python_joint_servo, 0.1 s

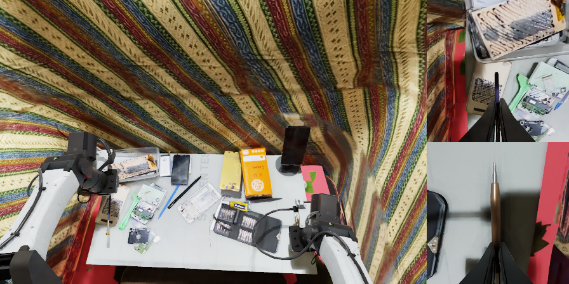R joints -15 72 31 -39 -2 -13, 195 -296 14, 16 -1 -99, -4 -100 0, 8. L joints 2 101 77 -56 1 3, 362 263 98, 19 -1 -98, -1 -100 1, 5. Camera 64 -49 847, 50 -1 -87, -6 -100 -3
right.servo_j([-0.261, 1.263, 0.536, -0.687, -0.035, -0.223])
right.gripper.move(0.008)
left.servo_j([0.043, 1.756, 1.348, -0.975, 0.016, 0.049])
left.gripper.move(0.005)

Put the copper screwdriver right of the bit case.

right.servo_j([-0.263, 1.256, 0.534, -0.698, -0.039, -0.229])
right.gripper.move(0.000)
left.gripper.move(0.000)
